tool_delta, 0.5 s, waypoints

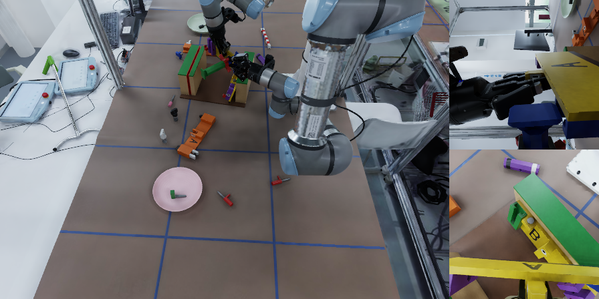R -11 800 1128, 20 97 16, 61 0 -79, 21. L 18 769 1021, -81 1 58, 0 100 -1, 26. Camera 1026, 0 82 58, 100 0 0

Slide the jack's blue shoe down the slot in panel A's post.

R500499499500500500479 L500506500500500502474
